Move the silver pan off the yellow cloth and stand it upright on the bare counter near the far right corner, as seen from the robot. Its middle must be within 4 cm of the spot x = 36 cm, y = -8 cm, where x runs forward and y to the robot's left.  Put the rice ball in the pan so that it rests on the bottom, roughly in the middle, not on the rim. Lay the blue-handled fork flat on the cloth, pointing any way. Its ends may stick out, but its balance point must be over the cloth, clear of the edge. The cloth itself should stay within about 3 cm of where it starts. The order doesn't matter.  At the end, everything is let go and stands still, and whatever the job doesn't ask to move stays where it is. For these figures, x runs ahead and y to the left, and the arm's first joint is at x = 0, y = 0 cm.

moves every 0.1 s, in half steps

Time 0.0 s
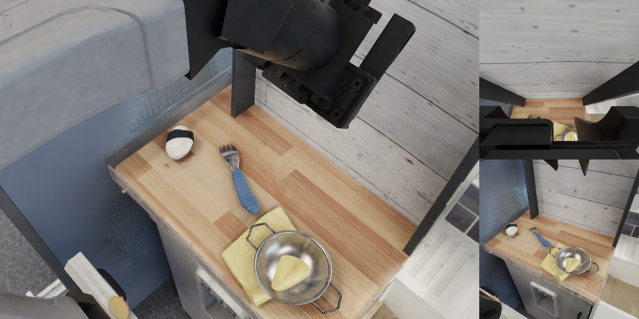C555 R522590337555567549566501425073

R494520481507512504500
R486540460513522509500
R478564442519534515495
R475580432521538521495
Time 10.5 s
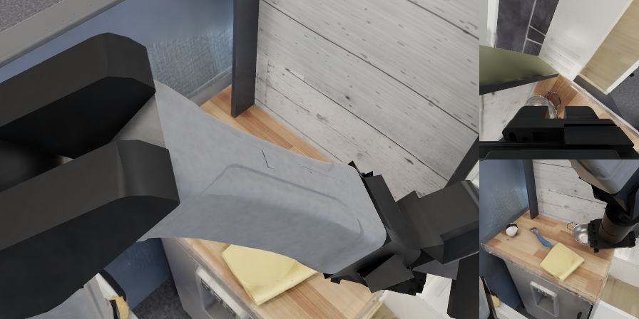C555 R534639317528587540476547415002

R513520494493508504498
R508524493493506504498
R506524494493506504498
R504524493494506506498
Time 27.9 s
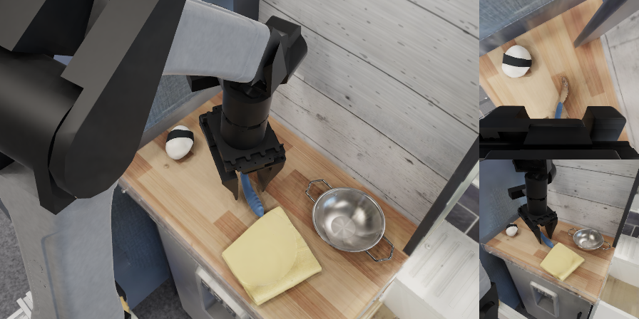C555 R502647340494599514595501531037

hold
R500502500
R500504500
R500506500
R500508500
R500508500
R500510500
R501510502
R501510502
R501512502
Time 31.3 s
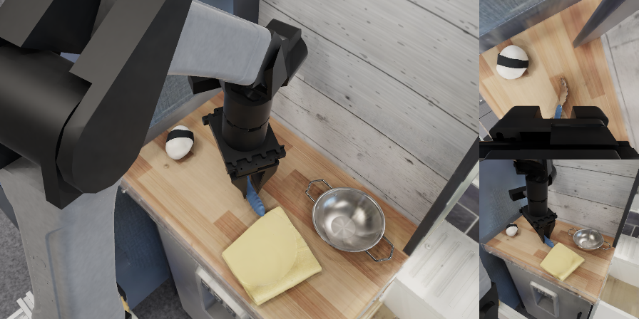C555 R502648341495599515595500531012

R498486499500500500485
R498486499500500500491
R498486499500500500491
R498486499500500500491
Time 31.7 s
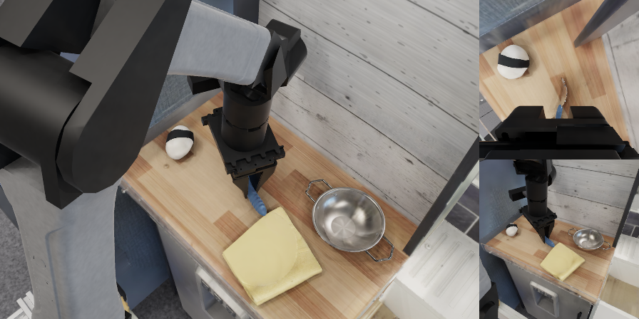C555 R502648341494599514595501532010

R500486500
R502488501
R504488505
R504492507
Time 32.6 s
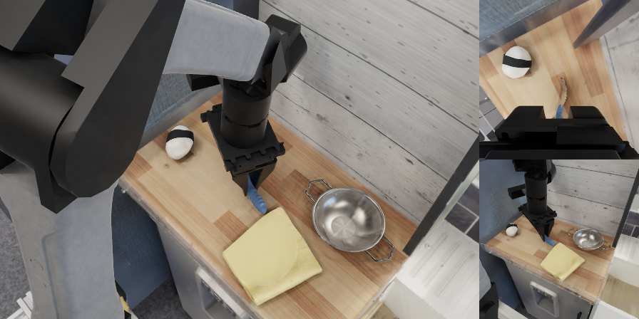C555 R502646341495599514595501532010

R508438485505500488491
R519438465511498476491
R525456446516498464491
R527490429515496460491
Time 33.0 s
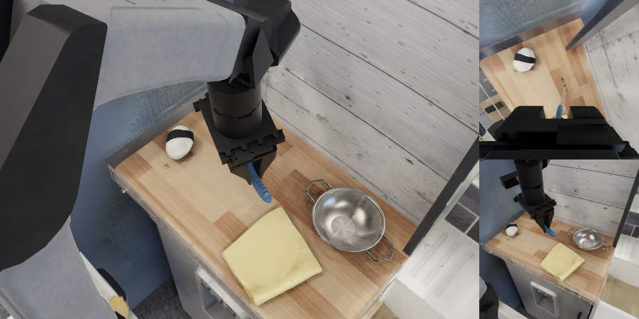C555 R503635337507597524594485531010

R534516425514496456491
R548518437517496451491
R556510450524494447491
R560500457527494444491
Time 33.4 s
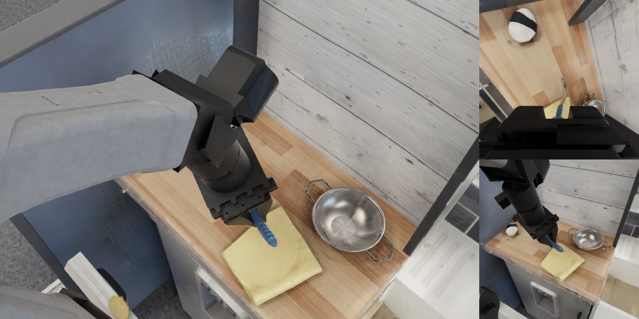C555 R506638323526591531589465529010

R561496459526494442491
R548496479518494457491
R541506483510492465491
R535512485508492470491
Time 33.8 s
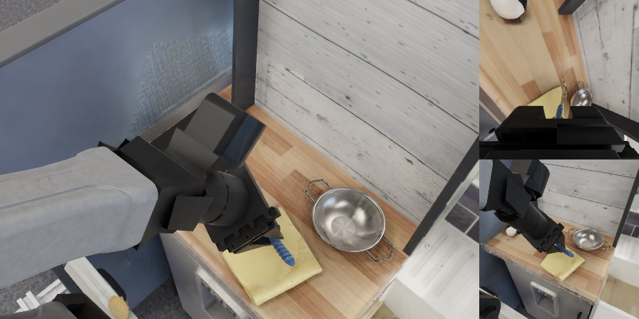C555 R511637318543581540580446526010

R530522474505494475491
R520520477502494480491
R516520491498494488491
R511520501496492495491
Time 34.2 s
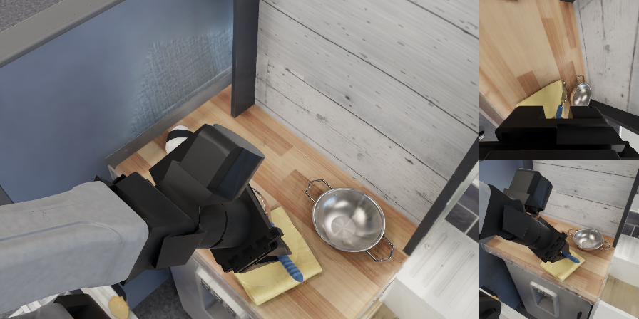C555 R513640314548578541576440526010

R506524500494494500491
R501534496491496505491
R501528496493496504491
R501528498493496504491
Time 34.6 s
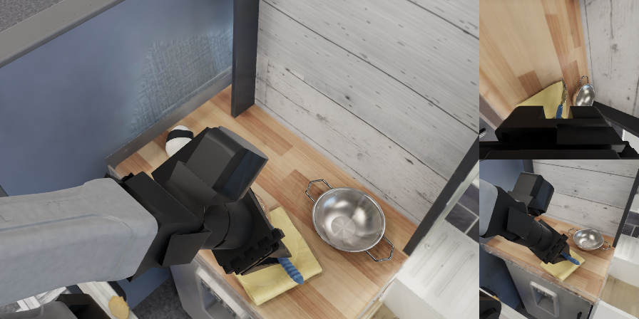C555 R513642314546580539576442528010

R501526498493496504491
R501526498493496504491
R502518499
R505512503
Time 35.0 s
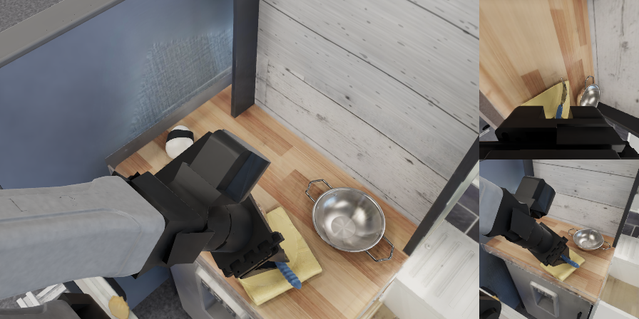C555 R513644313544582537578445530010

R505510503
R505510503
R505508503
R505508503
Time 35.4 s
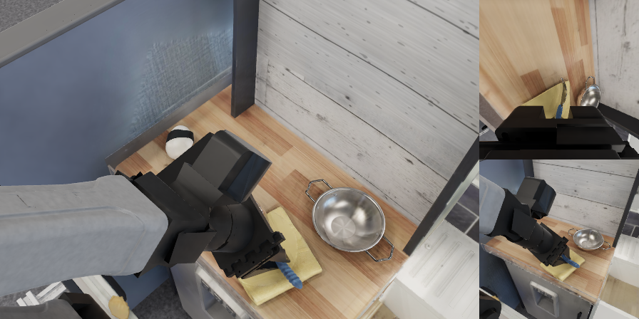C555 R513645314544582536577445531010

R502504501
R501504502
R496504499
R496506499
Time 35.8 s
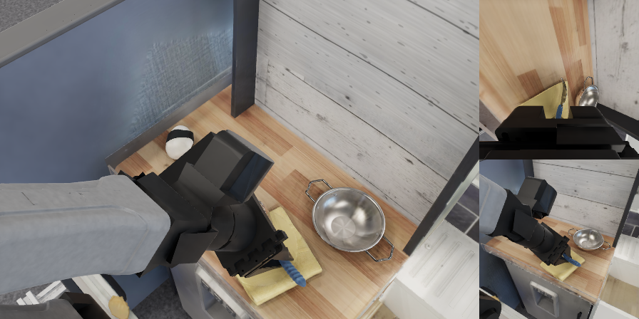C555 R514645314545581537576443531010

R495506497
R495506497
R494506495
R495506497
R495506497
R498502499
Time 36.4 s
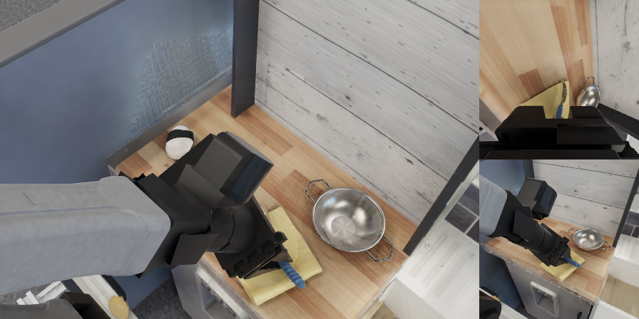C555 R514645314545582537577444531010

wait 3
R498500501500500500514
R498498501500500500507
R498498499500500500508
R492502494
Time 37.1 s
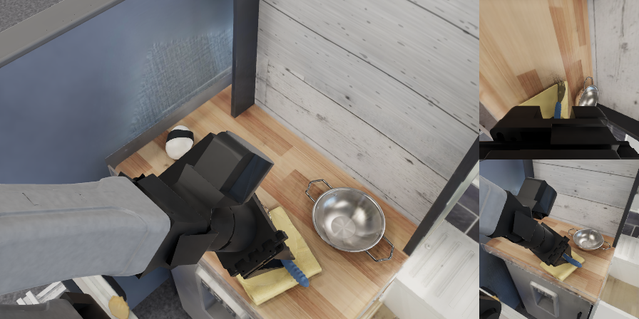C555 R514645314545581537576443531015

R485502492499500502505
R483502491
R478498488499500502506
R475498487
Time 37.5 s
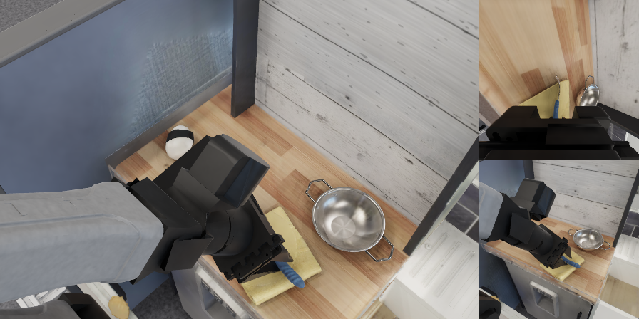C555 R513645313545581538576443531020

R473492487499502502507
R471486486499502502505
R474474485497504505510
R478466482495504504507
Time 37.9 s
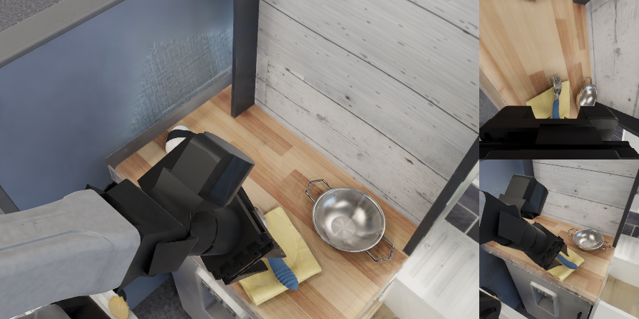C555 R509642312544580540576443531030

R485474484495506504505
R493476492496504501500
R501480498
R504482499
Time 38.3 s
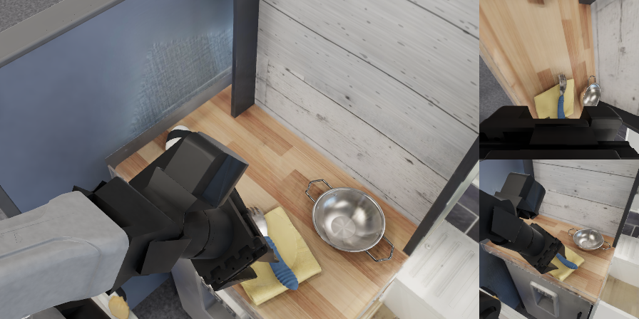C555 R507642310542583538577446533032

R507478502501504496500
R510476505501504496500
R512478505501504496500
R509486502501504496500
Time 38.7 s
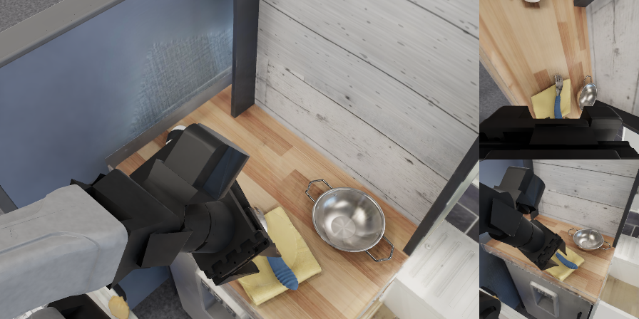C555 R508639312543582538577444531032

R503496497
R498502494
R499504496
R499502498
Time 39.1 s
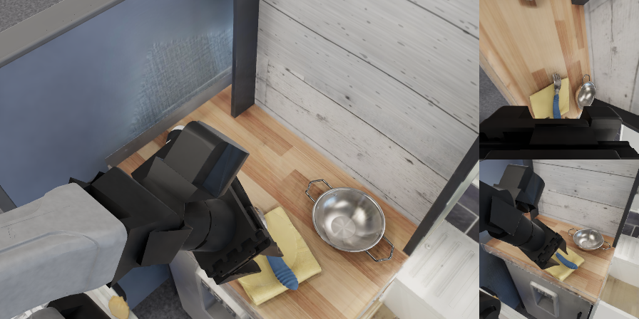C555 R508638311544581537577444531032

R499504498
hold
hold
hold
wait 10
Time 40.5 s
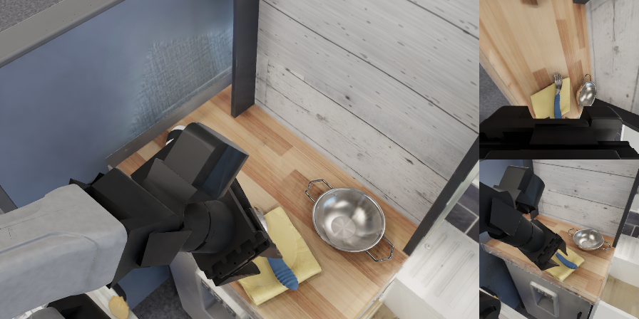C555 R508639311544582537577444531032

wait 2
R487484525502500501500
R473470548505502503500
R473466550506504505500
R473468550516514512509
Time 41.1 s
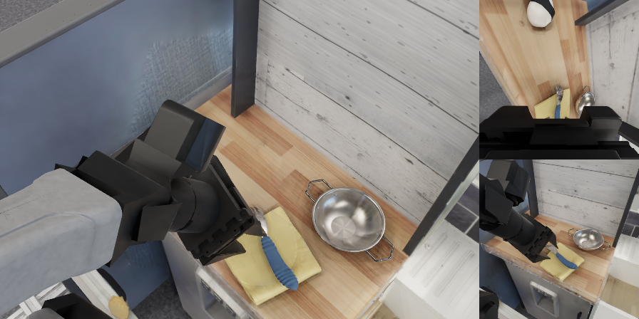C555 R503637318541581541576445533034

R470478545525522520509
R460492546529524527510
R452496554533522532500
R452496563540522534506
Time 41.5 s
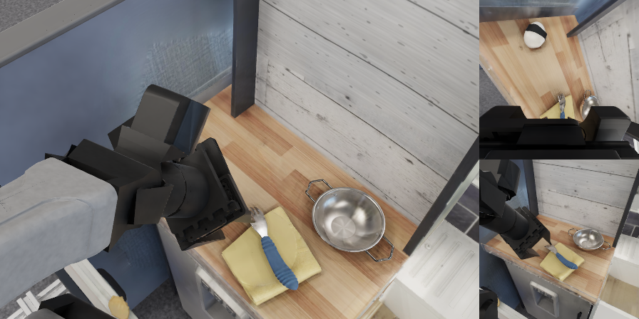C555 R497637323536581546585451520044

R453492573546520536506
R451490580548518535508
R449494580549518537505
R444502578547516538508
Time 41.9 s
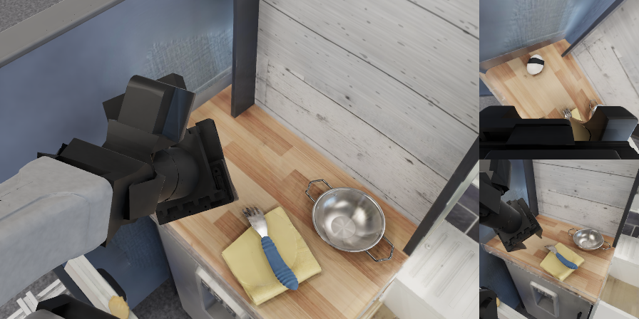C555 R491636332530575559592461504052

R442506572546516540505
R444504571545516539508
R447498574547516538505
R462492562538512528500
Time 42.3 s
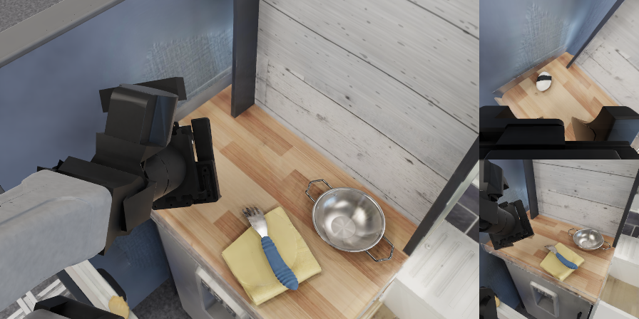C555 R483639340523568570597476491060

R466488559535512527505
R469486555534510523505
R468490552532508524500
R473492542527508519500
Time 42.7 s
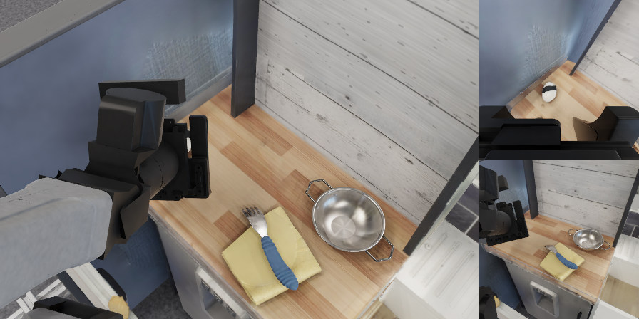C555 R479639345521561577598487484064

R478488538524506518500
R479486536521506514500
R483488532519506515500
R482492529517504514500
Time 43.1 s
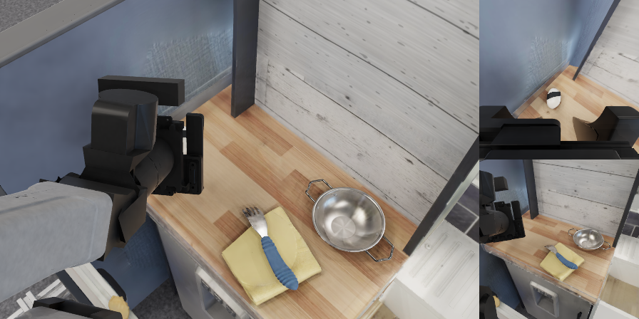C555 R477639349519556581598494481064

R485494526516506512500
R485494526516504512500
R488492522513504509500
R495490518511504507500
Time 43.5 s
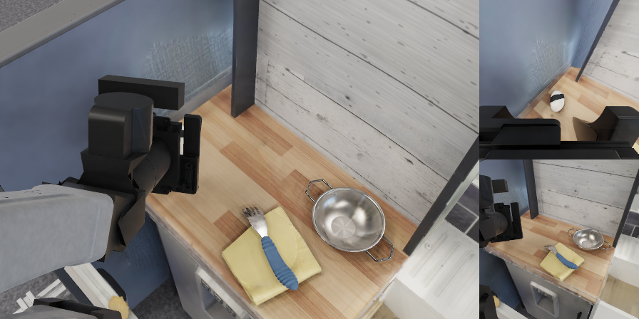C555 R475639351518553583598499480064

R496490514508502506500
R499492511506502505500
R498496507
R498496507
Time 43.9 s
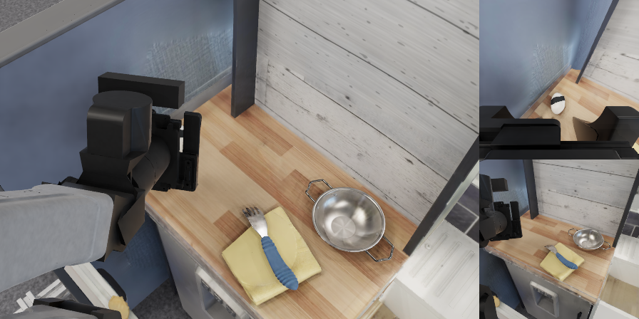C555 R475638352518551584598501479064

R500496506
R499498504
R501498504
R499496502
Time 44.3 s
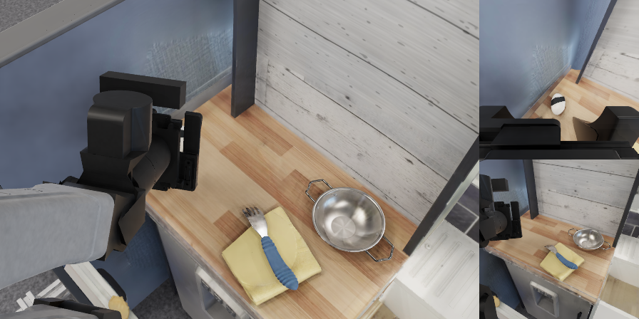C555 R475638352518551584598502478064

R501498502
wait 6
R504498528498500499500
R509498550496500499500
R511492551
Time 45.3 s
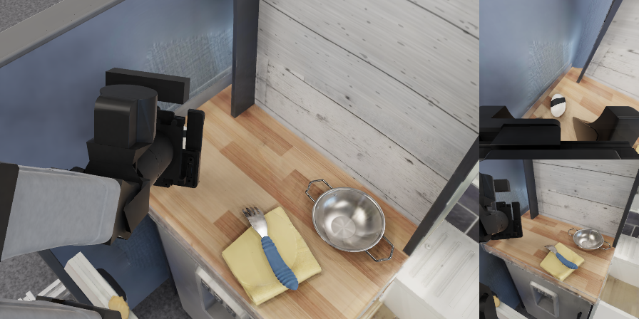C555 R475641355517554582598502478064

R511486555500500500500
R509492550500500500500
R509502543496500499500
R505508532494500500500
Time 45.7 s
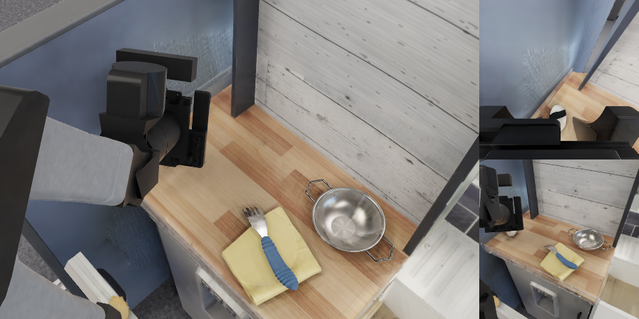C555 R476641362517556581598502478064

R503508524
R503512518494500500500
R502512514
R502510514494500500500
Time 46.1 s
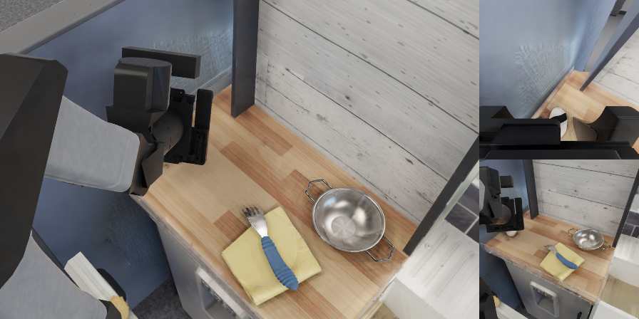C555 R477644364517559579598502478064

R502510512
R501512510494500500500
R500508506
R500502506
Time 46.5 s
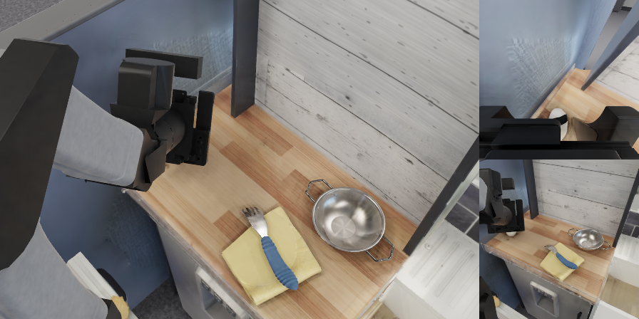C555 R477646364516561578598502478064

R502496506
R501498504
R501498504
R501498504
hold
R499504498
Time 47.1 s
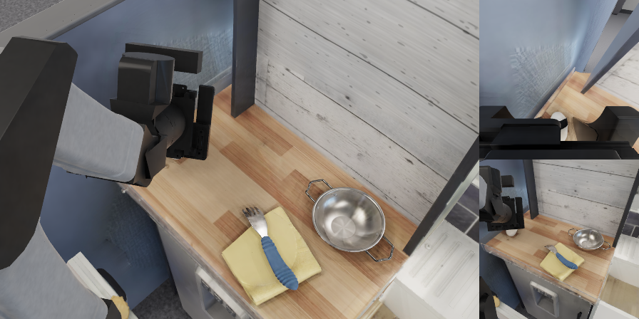C555 R477644366516559579598502478064

R498508492
R498510492
R500508494
R501504496
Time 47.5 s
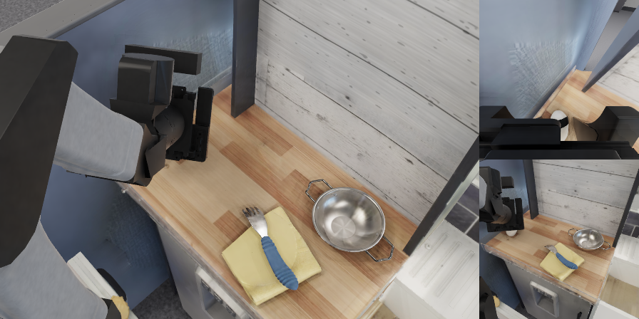C555 R477645365516561577598502479064

hold
hold
hold
hold
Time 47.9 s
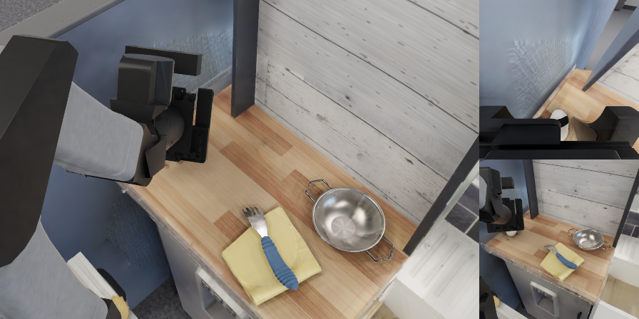C555 R476646365516562577598502479064

R502498501502500499460
R502498501502500499460
R502498501502500499469
R501498502502500499491
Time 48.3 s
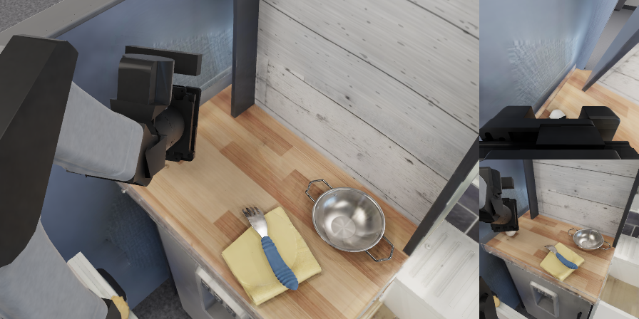C555 R476646365516562577598502479027

R501498502502500499495
R501498502502500499495
R501498502502500499495
R501498502502500499505
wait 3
R506468492
R510438484502504499500
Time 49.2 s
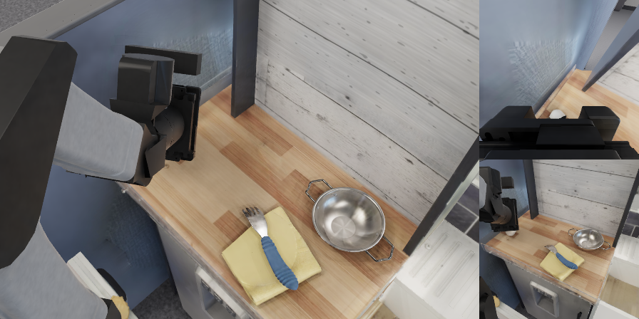C555 R476644365516561578598502479027

R530430468502508499500
R551440455501514498500
R560468444496516499500
R559492434490516501500
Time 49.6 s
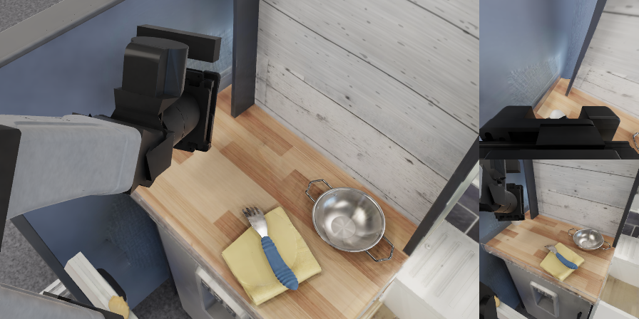C555 R486632361526555580595500469027

R556504431488514502500
R554512429490514503500
R551518426490512503500
R549522427491512505500
